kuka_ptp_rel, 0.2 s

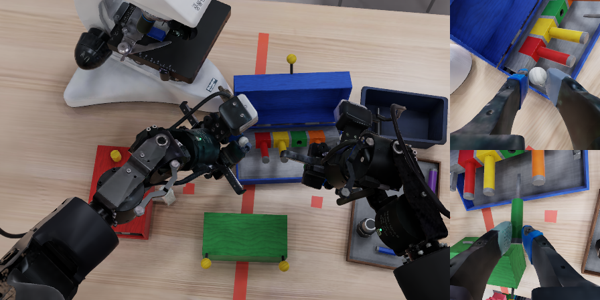R joints 23 25 -31 81 51 -29 -69, 308 -98 90, 19 27 -94, -10 -95 -29, 12. L joints -28 -21 46 68 -28 -21 31, 355 14 79, 43 -55 -72, -79 -61 0, 15. Camera 37 13 890, 35 3 -94, 9 -100 0

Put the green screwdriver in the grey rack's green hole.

R: PTP_REL {A1 1.03, A2 -1.15, A3 -0.18, A4 -2.58, A5 0.07, A6 0.84, A7 0.23}
R: GRIP(0.0)
L: GRIP(4.2)
